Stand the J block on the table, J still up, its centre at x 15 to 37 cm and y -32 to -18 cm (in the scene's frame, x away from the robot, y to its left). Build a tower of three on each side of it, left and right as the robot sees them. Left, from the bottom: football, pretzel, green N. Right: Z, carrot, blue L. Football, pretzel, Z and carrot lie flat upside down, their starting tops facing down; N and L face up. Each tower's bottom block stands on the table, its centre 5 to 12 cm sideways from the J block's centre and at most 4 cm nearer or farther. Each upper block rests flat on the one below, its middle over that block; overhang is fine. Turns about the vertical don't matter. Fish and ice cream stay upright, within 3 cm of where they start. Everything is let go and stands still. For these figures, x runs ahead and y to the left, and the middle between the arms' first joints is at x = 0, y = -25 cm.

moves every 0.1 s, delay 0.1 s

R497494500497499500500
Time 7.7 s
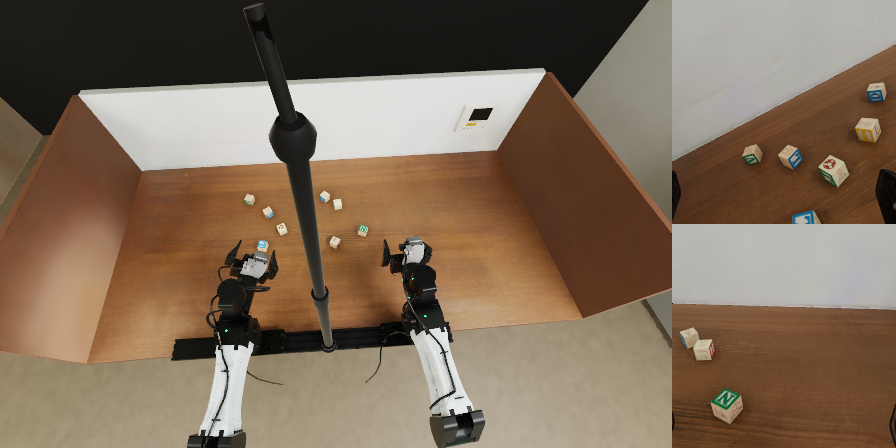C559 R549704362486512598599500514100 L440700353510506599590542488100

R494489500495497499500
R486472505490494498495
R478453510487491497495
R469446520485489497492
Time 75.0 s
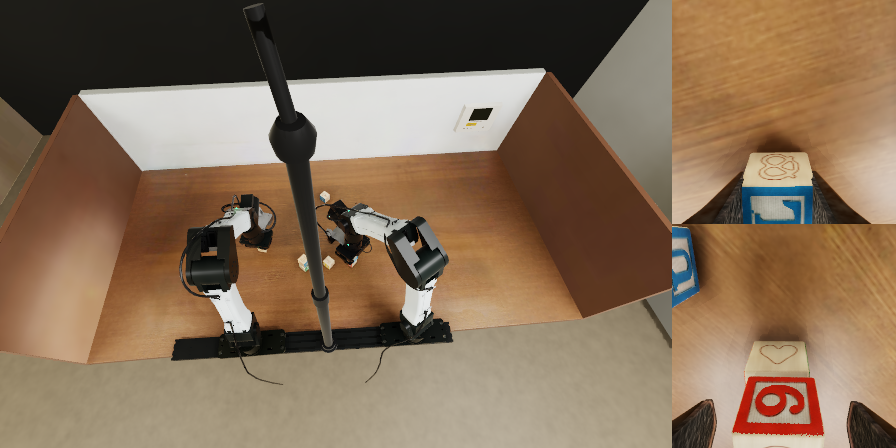C559 R514738360502600497563501577061 L432745375503599512598499482030

R498451506 L509459509504502500490
R507442517506505504500 L530455515506506499490
R519441523508509505500 L550456519508509499490
R544452525507518504500 L571464515507512499490
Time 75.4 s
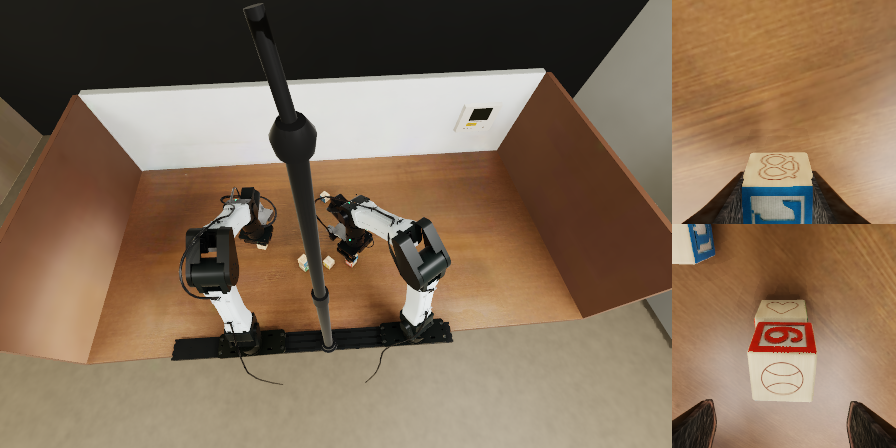C559 R518727360504600493567502574061 L438736378503599511597499476030

R561462526507523503500 L579471509505512499490
R574469518506526502500 L581477500504511499490
R577470511506527502500 L580482495503510499490
R576471500505526501500 L578486485501510500490
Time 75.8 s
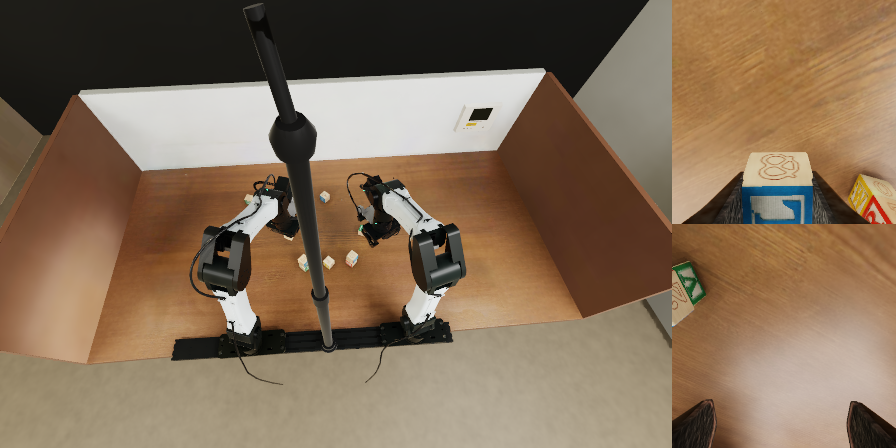C559 R542719368502600495587501549061 L466727379507599514591499459030

R573474492504525501500 L577487480501510500490
R554479489504519500500 L576486474501510499490
R537482489504513500500 L575486470502509499490
R517487492503505500500 L569486466502509499490
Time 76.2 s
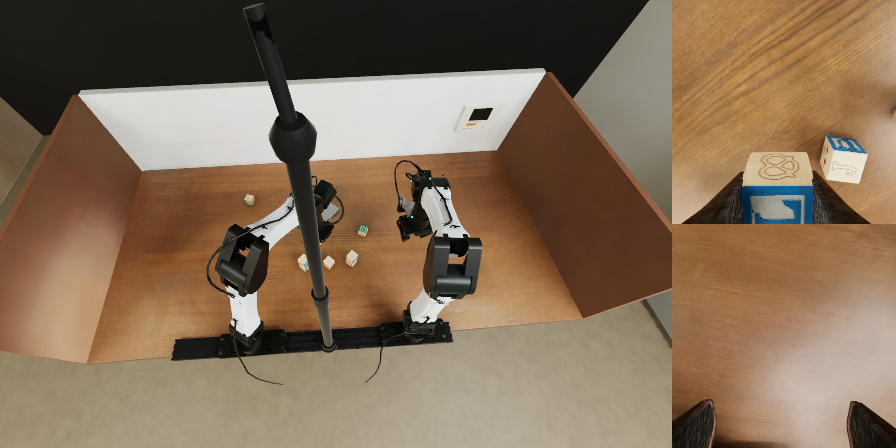C559 R562715367501600496597500524061 L489724373508599512584499446030

R505490495 L565487462502508499490
R501492496 L548490469502505499490
R500492496 L535493477502503499490
R500492496 L517495489
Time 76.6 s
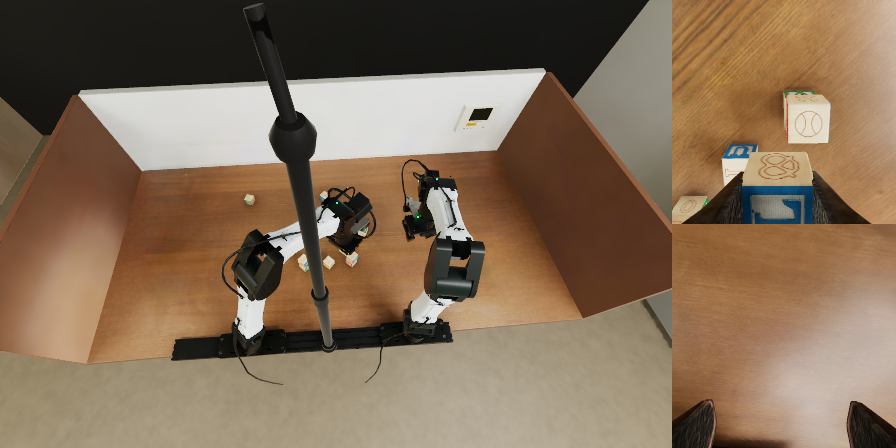C559 R565714366501600497598499522061 L509721361511599511576499435030

R500492496 L508497497
R500493498 L504497499
R499495499 L504498499
R499498500 L504498499
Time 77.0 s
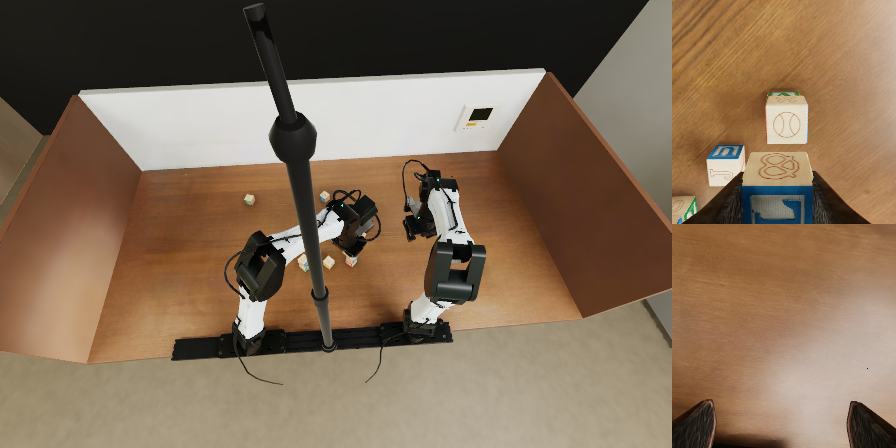C559 R565712366501600498597499522061 L511721360510599511577499436030

L504498499
L504498499
L503498499
hold
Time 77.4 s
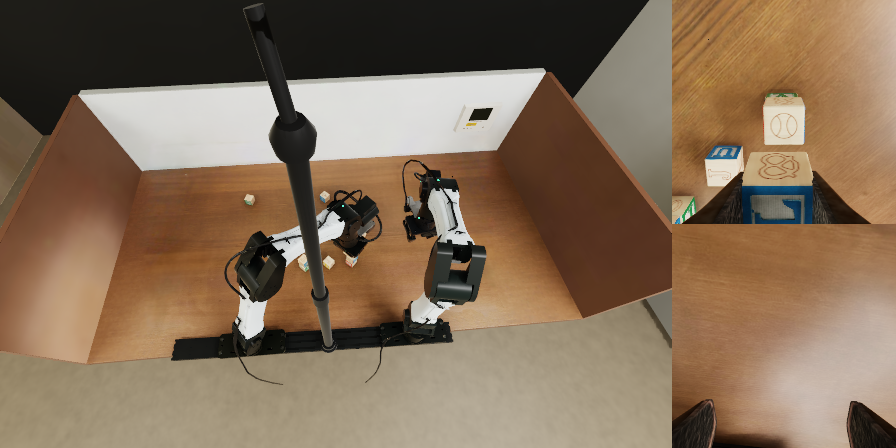C559 R565712365501600498597499522061 L512720360510599512577500436030

hold
hold
hold
L504507503
L507515506
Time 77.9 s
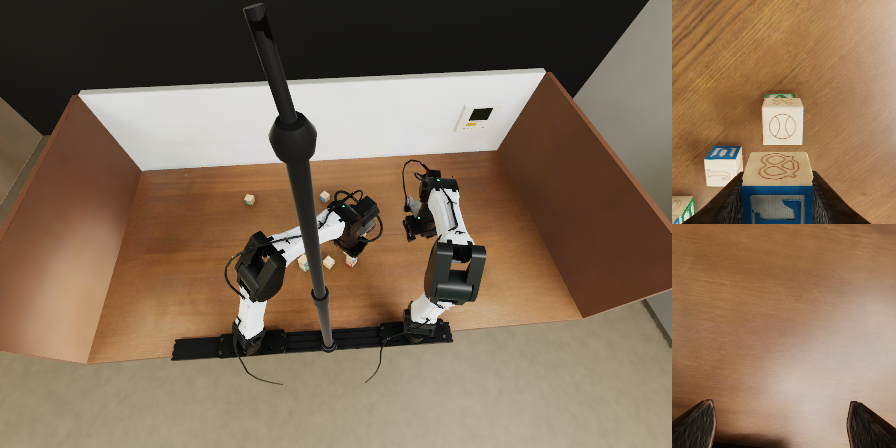C559 R565712365501600498597499522061 L512720360510599513577500436030

L508519507
L507519506
L504512503
L502507502
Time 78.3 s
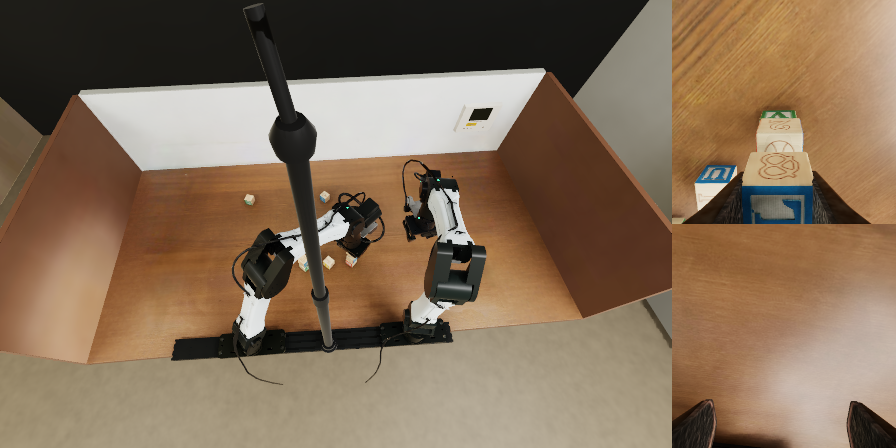C559 R565712365501600498597499522061 L514726362510599512577500436030

L500506501
L500507500
L498511499
L497514498
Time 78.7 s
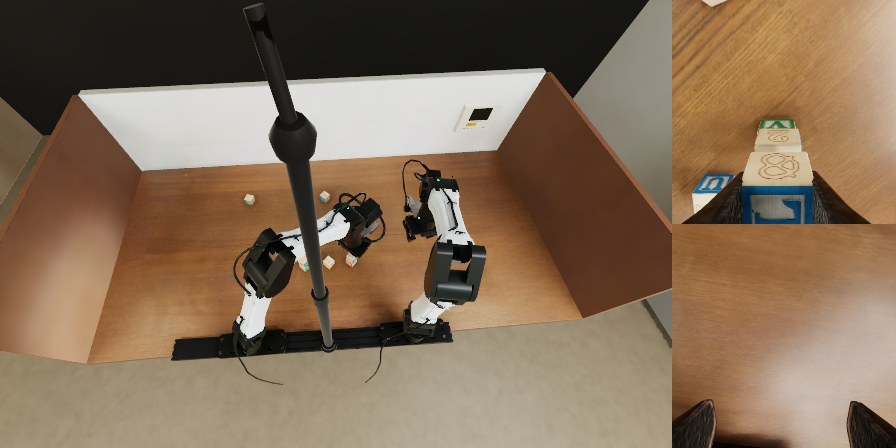C559 R565712365501600498597499522061 L516726363512598514577500436030

L495516496498501502490
L493519495497501503490
L492517494497501503490
L493514494497501503490
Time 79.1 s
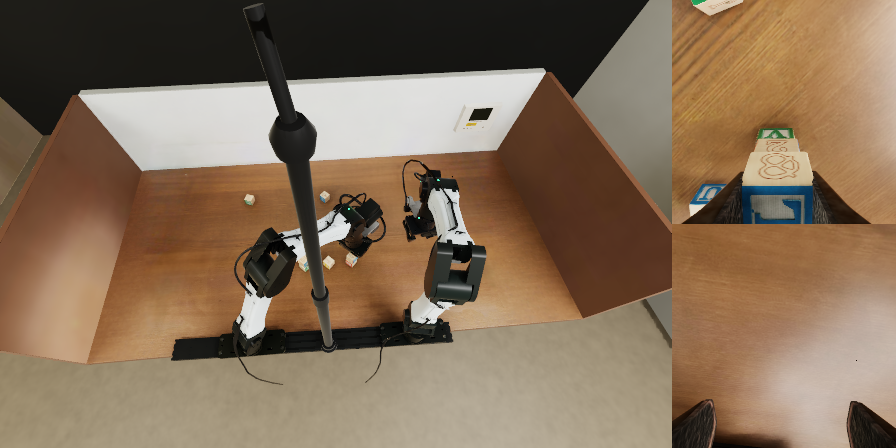C559 R565712365501600498597499522061 L516728363512598514577500436030

L493512495498501503490
L493511495498501503490
L493511495498501503490
L493510495498501502490
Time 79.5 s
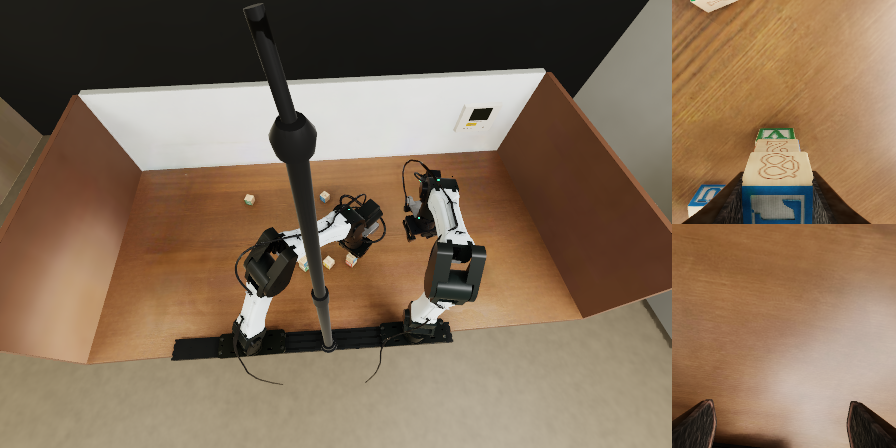C559 R565712365501600498597499522061 L516728363512598514577500436030

L495509496
L497505497
L499502499
hold
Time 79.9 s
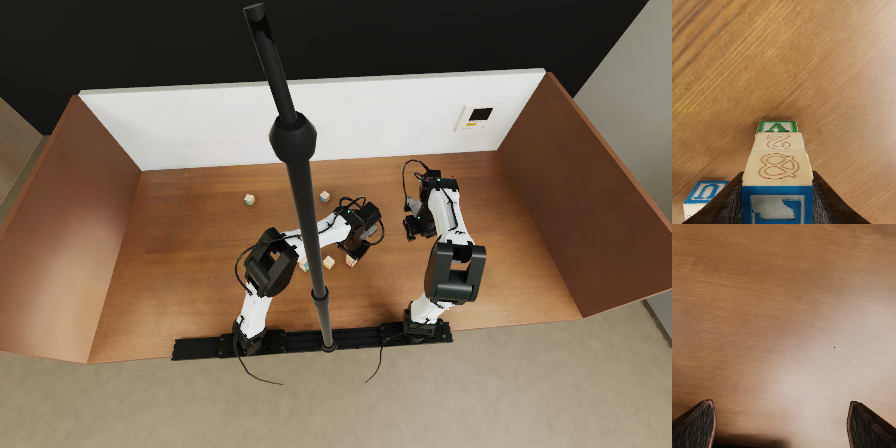C559 R565712366501600498597499522061 L515730362510599512577500436030

hold
hold
L499500500499500500532
L499500500499500500532
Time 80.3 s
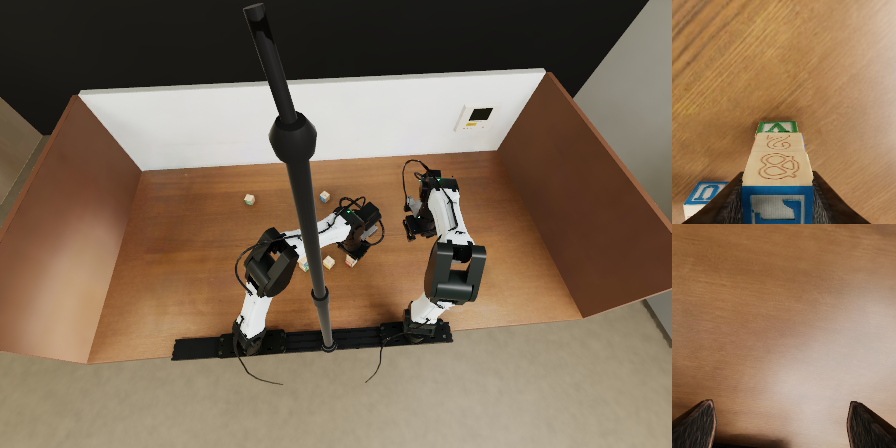C559 R565712366501600498597499522061 L515731362510599513577500436042

L500500500500500500519
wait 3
L500493500
L500486500
L501469501
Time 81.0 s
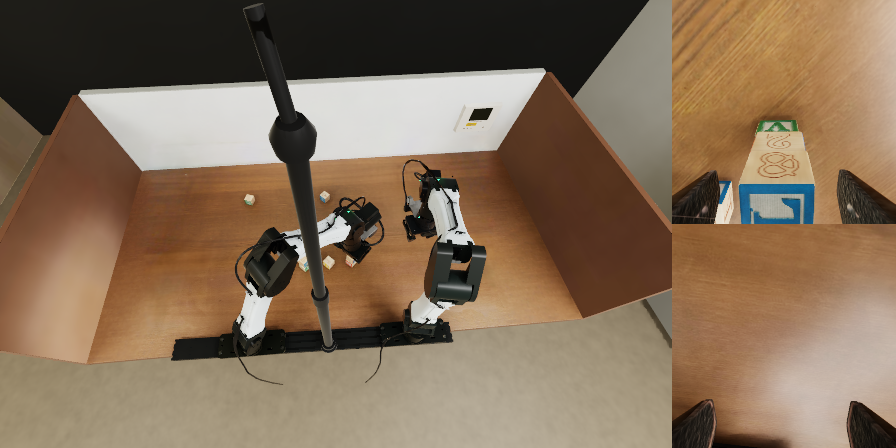C559 R565712366501600498597499522061 L514731362509599512576500436061

L505452505
L514450518505496495500
L519458526507493493500
L523487541509486493500
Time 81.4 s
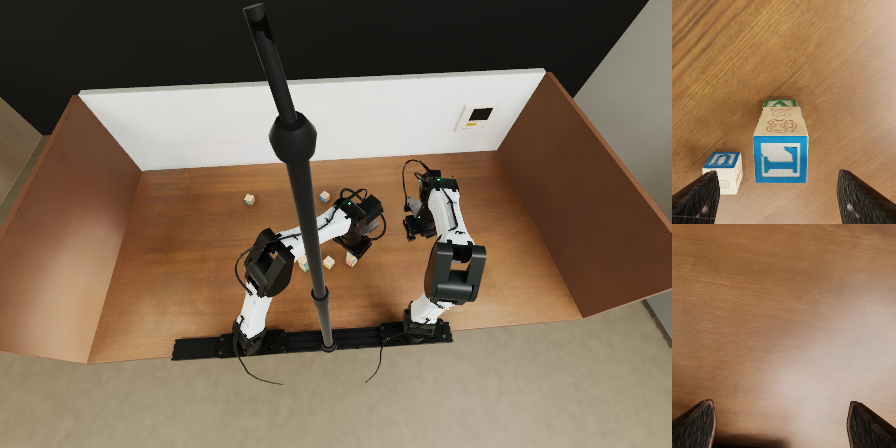C559 R565712366501600498597499522061 L516718363510599512577500436061

L523514554509479495500
L519533563509473496500
L515537566510471495500
L510524554510475495500
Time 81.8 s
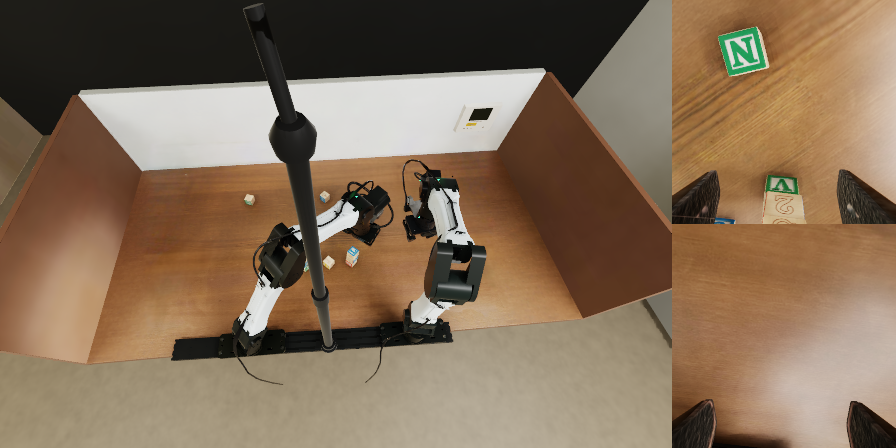C559 R565712366501600498597499522061 L523729379511597522588501452061

L507510542509480495500
L504496527507486496500
L503490519506491497500
L502488514505494498500
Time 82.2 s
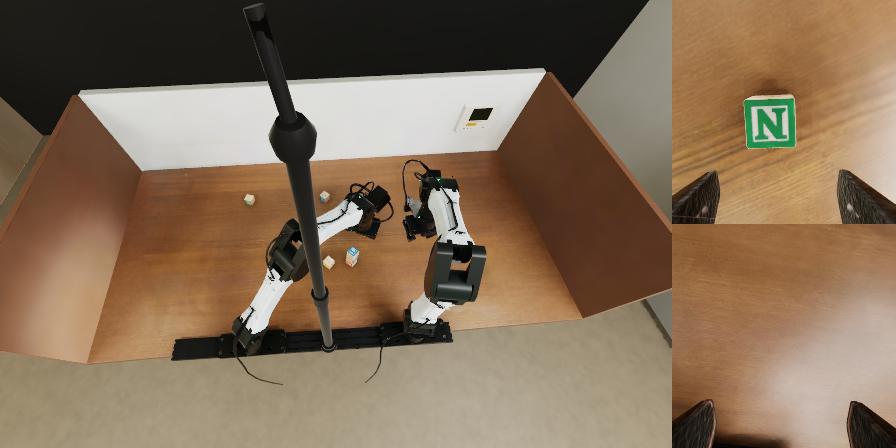C559 R565712366501600498597499522061 L524735387509596527594501465061

L501490513504495498500
L501491512504496498500
L501492511503496498500
L500493509503497499500
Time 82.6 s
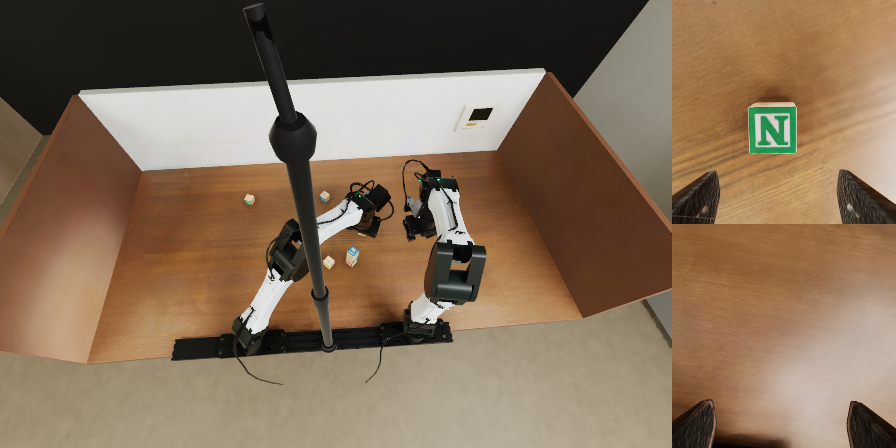C559 R565712366501600498597499522061 L524733388510595529594501467061

L500495507502498499500
L499498503
hold
hold
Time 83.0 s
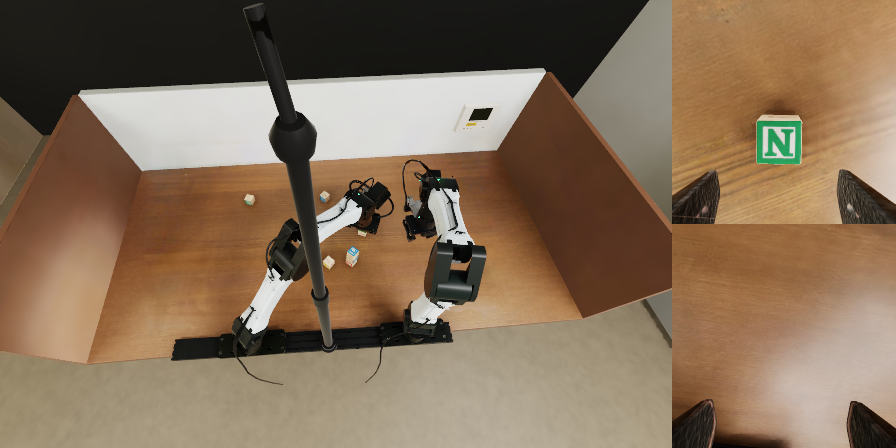C559 R565712366501600498597499522061 L524732390510595531595501469061

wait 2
L502512503
L503524507500502500500
L502533507
L499538505498503502500
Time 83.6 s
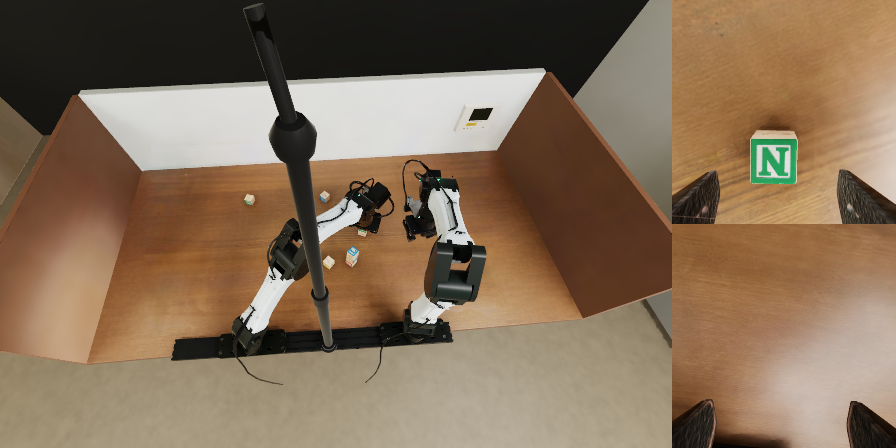C559 R565712366501600498597499522061 L526735393512594533595499469061

L497532501497503503500
L496526497497504503500
L496518495497504503500
L497512494497503502500
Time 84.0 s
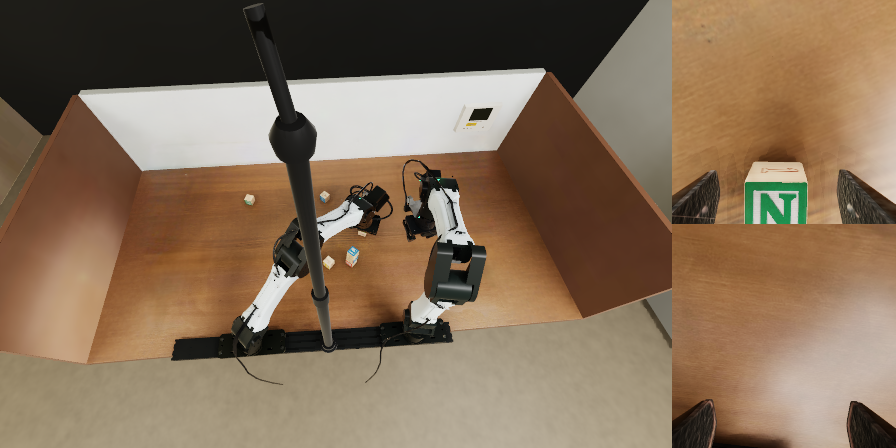C559 R565712366501600498597499522061 L526742396511593534595500469061

L496510492497503502500
L496510492497503502500
L496510492497503502500
L496510492497502502500
L497508493497502501500
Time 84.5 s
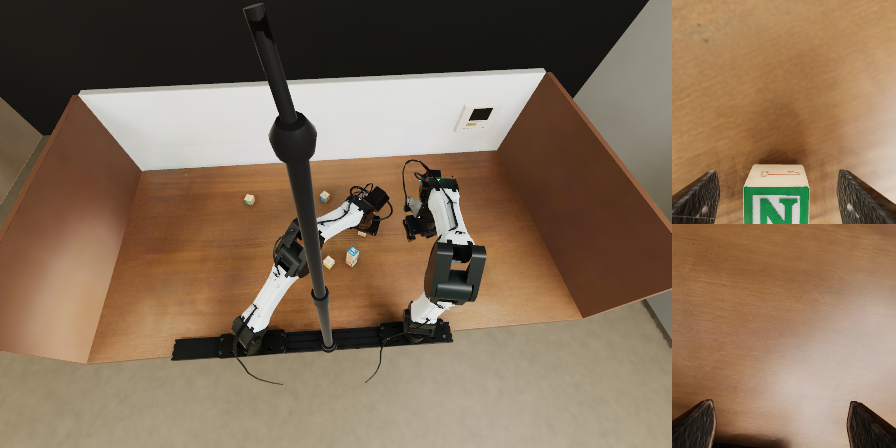C559 R565712366501600498597499522061 L526744395511594533595501467061

L499505495
L500502497499501500460
L500500499500500500460
L500499500500500500479
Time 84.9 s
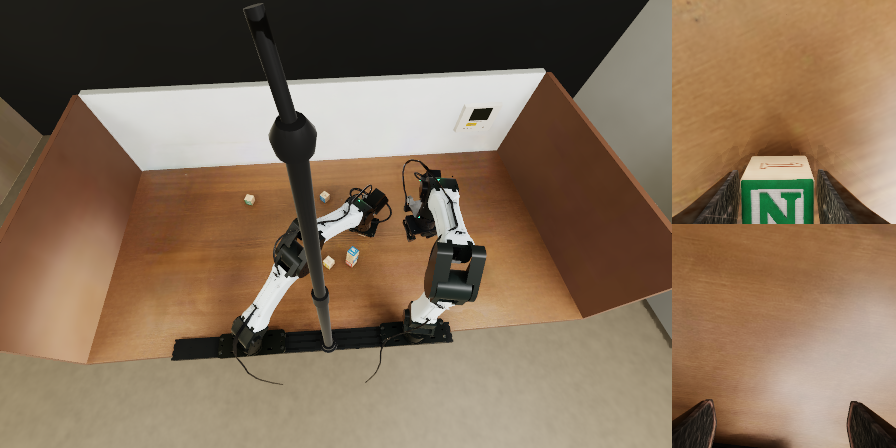C559 R565712366501600498597499522061 L525746394511595531594501466035

L500499500500500500490
L500499500500500500490
L500499500500500500490
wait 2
L501492500
L501485500
L497468500
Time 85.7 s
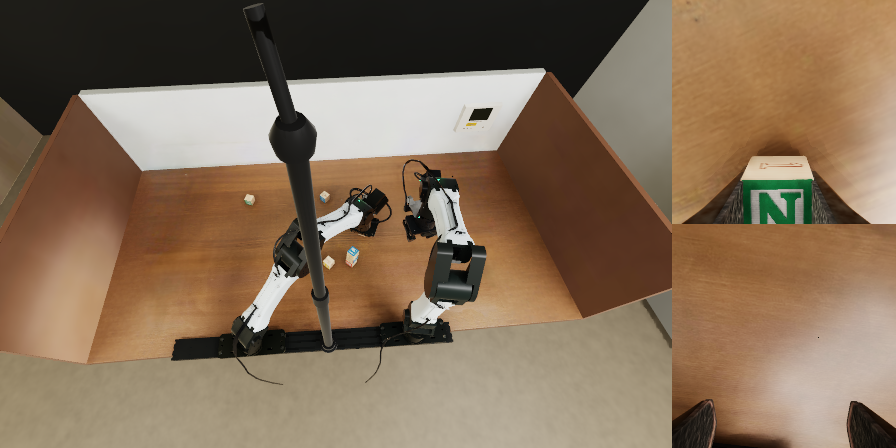C559 R565712366501600498597499522061 L525746393510595530594501466030

L495450502501501498490
R493500500500496500505 L481436501503504497490
R486500501500492500505 L469421502505507494490
R470501501500484500512 L451418492506510493490
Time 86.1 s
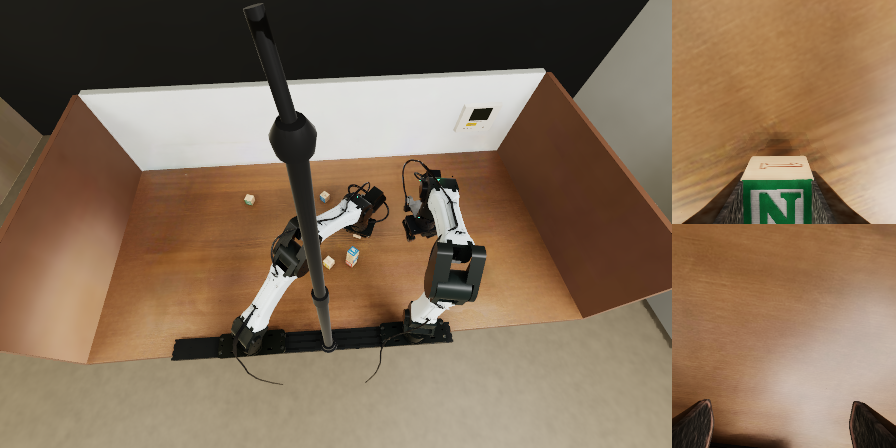C559 R564712366501600498597499524066 L518737390507597525593503464030

R457501501500477500510 L439429482505512495490
R461501499500478500509 L435449469503514497490
R471501498500482500505 L437463462502516498490
R486501498500489500500 L440474454502517497490
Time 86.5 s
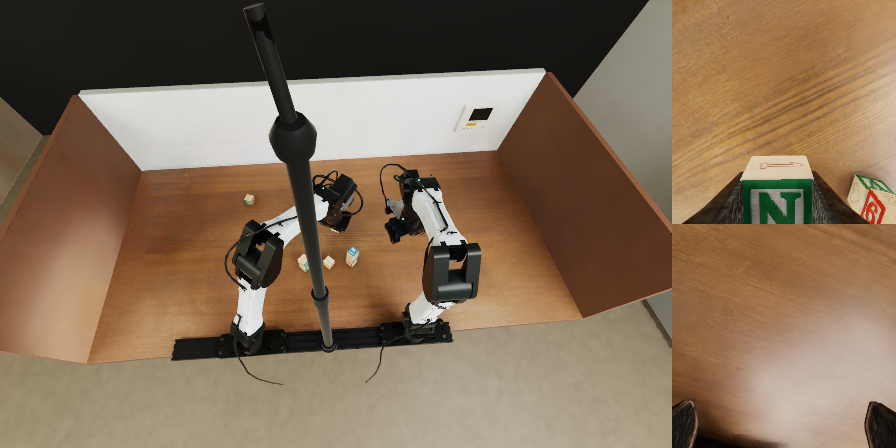C559 R551712365501600499589500545079 L494720380511596525589501455030

R494501498500494500500 L442479451503517496490
R498501498500497500500 L447487449504517496490
R498502498 L453494449505516496490
R499502498 L467499459504514497490
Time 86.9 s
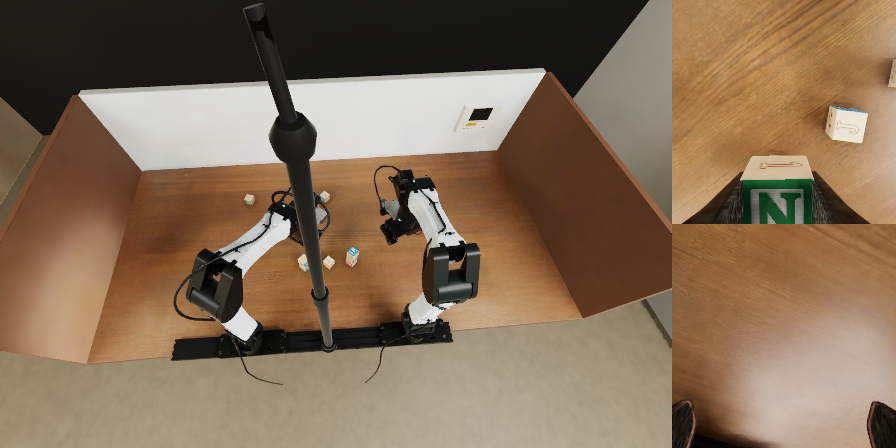C559 R550711365501600499588500548079 L476718364516596524583500445030

R499503498 L479501469503511497490
R499503498 L493499485503508498490
R499503498 L499497494502505498490
R499503498 L502494500502503498490
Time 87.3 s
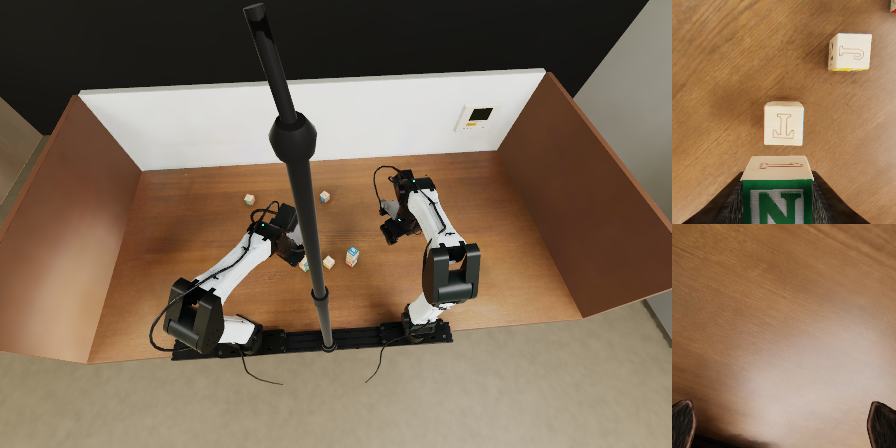C559 R550711365501600499587500549079 L469719354519595523577500437030

R500503498 L502494500502502498490
R500503499 L502494500502501498490
R500502499 L502494501502501498490
L501495501502500498490
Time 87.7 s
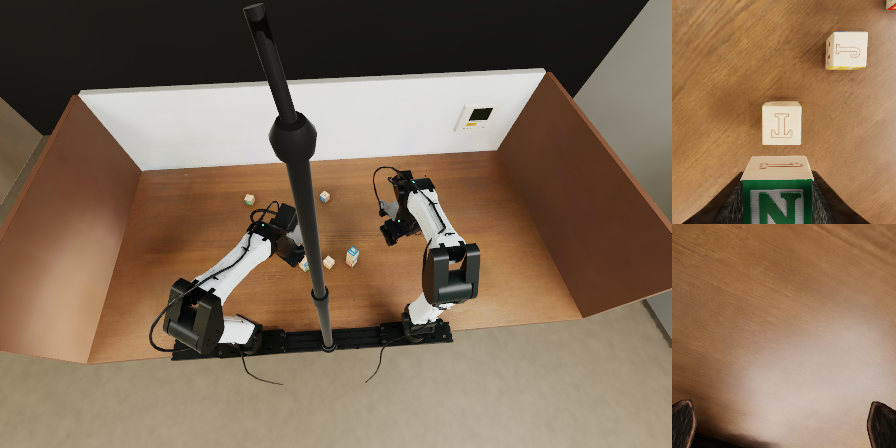C559 R550712365501600499587500550079 L469719354520595523577500436030

L501496501
L501498500
hold
hold
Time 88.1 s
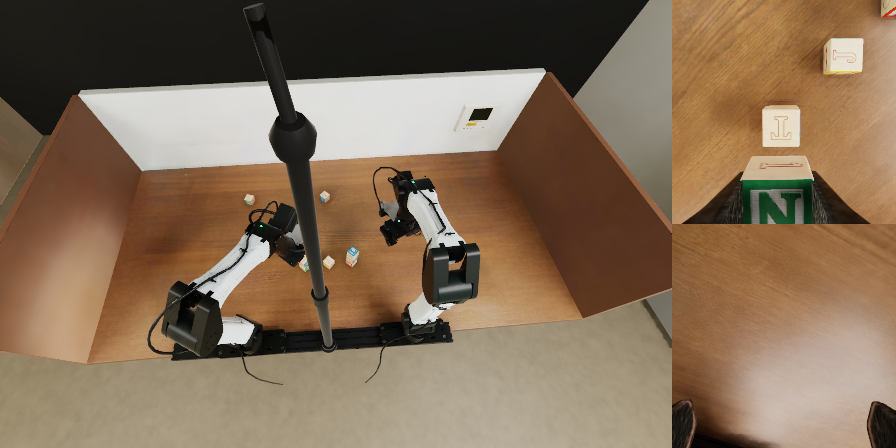C559 R550712365501600499587500550079 L469718354521595525576500435030

hold
L505509504
L509518509500501500490
L510523510
L509527506496501502490
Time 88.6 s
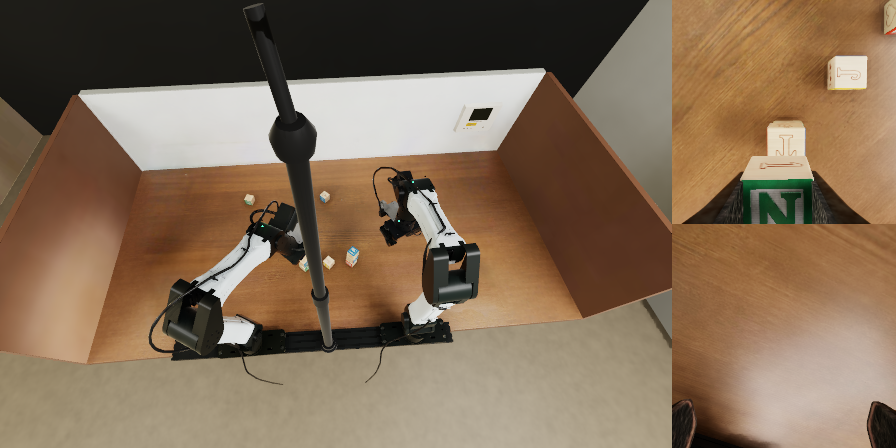C559 R550712365501600499587500550079 L471720358523593528576501435030

L506521502496501502490
L504514499497501501490
L503512497
L503512497
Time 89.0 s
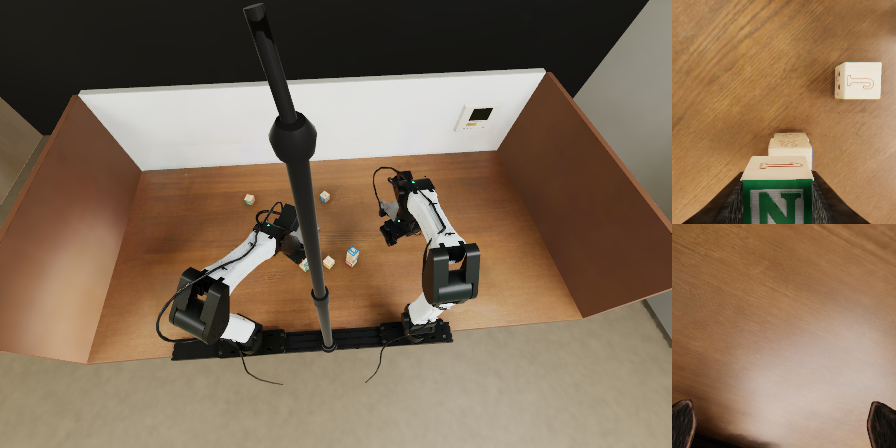C559 R550712365501600499587500550079 L472724360522594527576500435030

L503514496497501501490
L503515496497501502490
L502515496497501502490
L502514496497501502490
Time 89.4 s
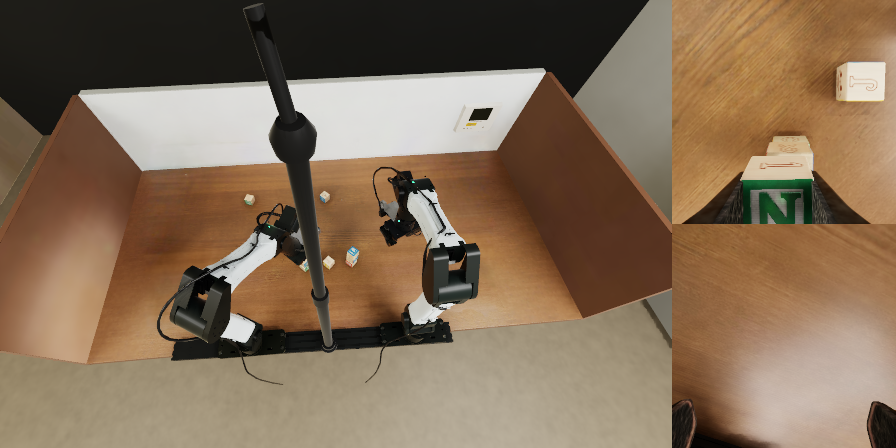C559 R550712365501600499587500550079 L472726360522594527576500435030

L502511496
L502509497
L502507497
L502507497
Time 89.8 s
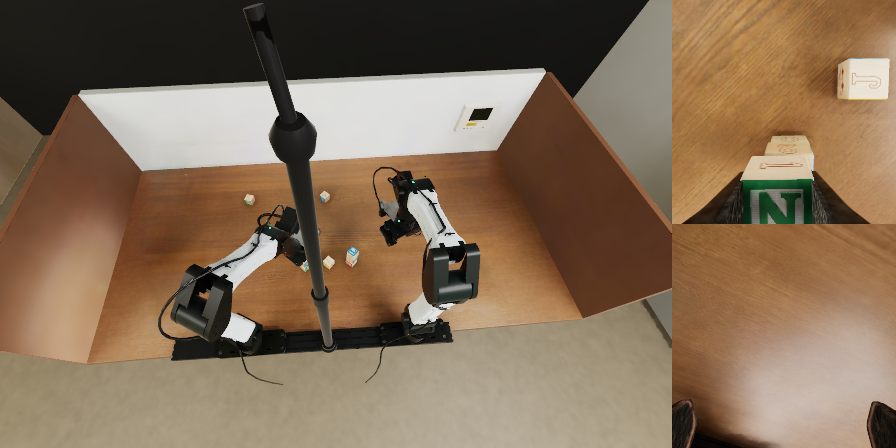C559 R550712365501600499587500550079 L472728359522594526576500435030

L502507497
L502507497
L502506498
L501503499
hold
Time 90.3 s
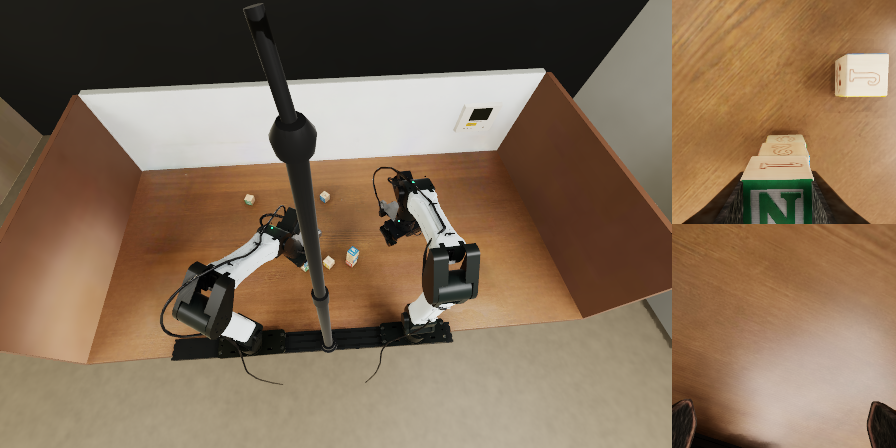C559 R550712365501600499587500550079 L473729359522595524576500434030

hold
hold
L500500500501499500532
L500500500501499500532
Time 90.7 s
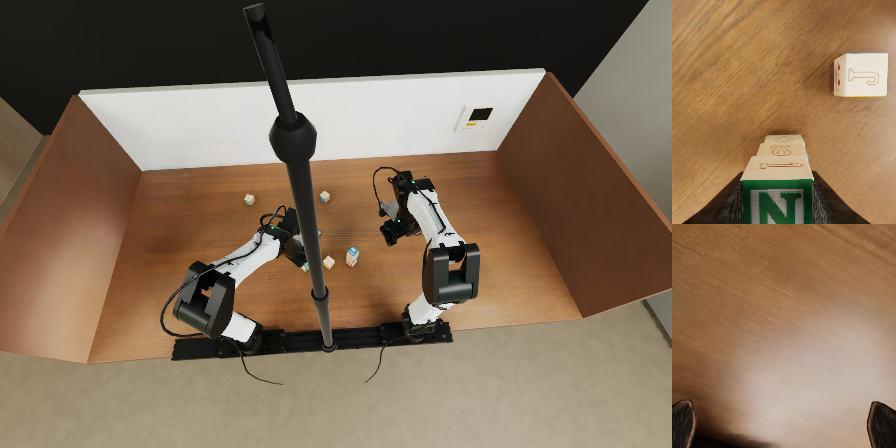C559 R550712365501600499587500550079 L473729359522595524575500434042

L499500500500499500519
hold
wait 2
L499492501
L499485501
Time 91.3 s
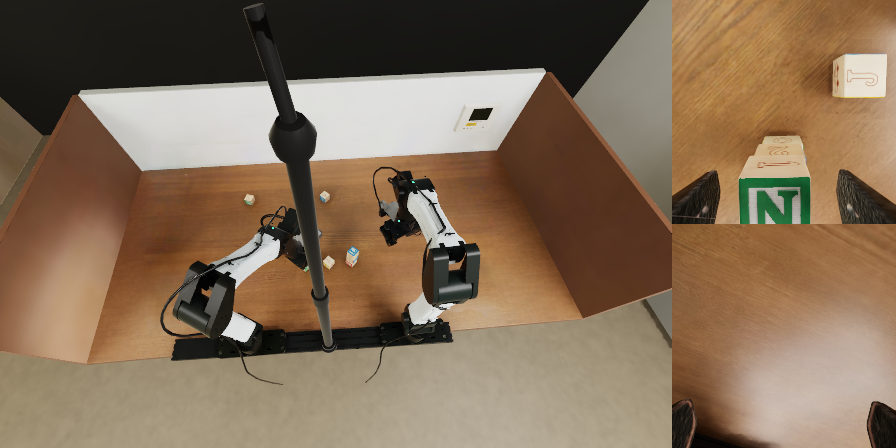C559 R550712365501600499587500550079 L473730358522595524576499435061

L500467503
L502447510504499498500
L491440518507495496500
L477444521508491496500
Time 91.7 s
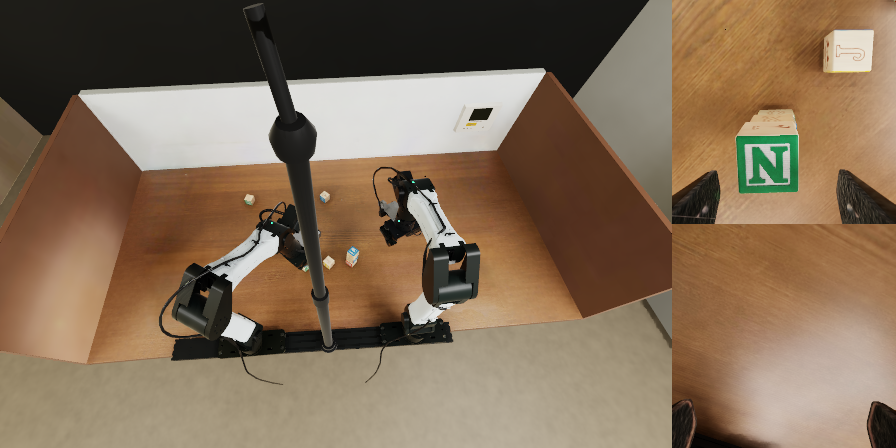C559 R550712365501600499587500550079 L471721356519596520576498435061

L451463519506485498510
L433476518506481498510
L425484509505479499511
L425489499504480499506
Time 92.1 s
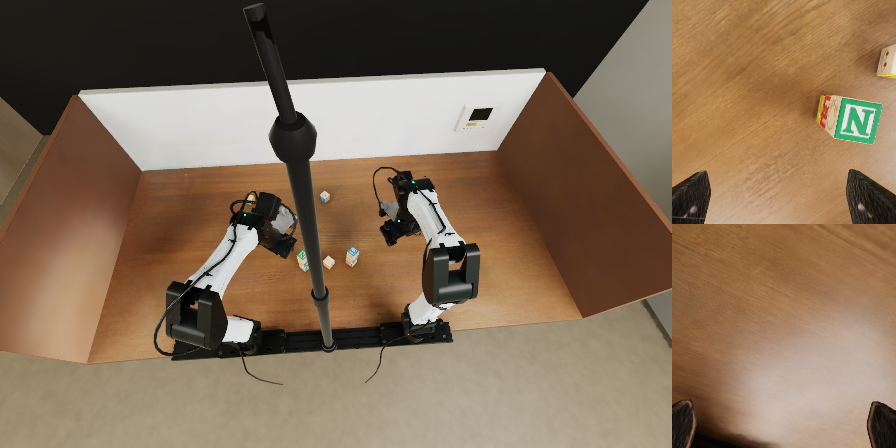C559 R550712365501600499587500550079 L450712361514595528590500457074

L444495491501486499506
L461498490501491499500
L483499493
L495498495
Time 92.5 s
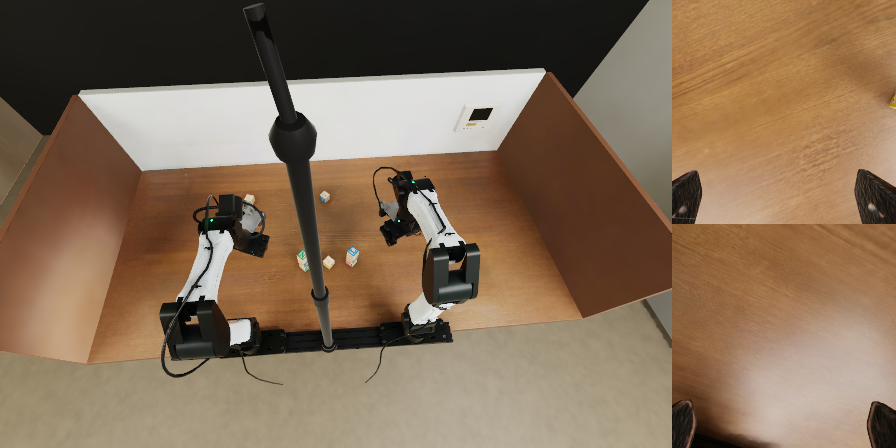C559 R550712365501600499587500550079 L433712359507595531596501473079

L501498497501503498500
L501498497500502498500
L501498497
L501498497
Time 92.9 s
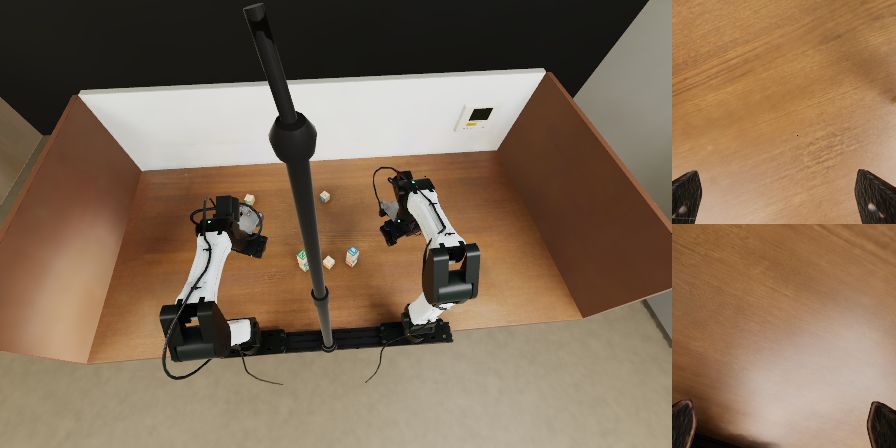C559 R550712365501600499587500550079 L433712358508595530596501472079

L501497499
L501498499
hold
hold
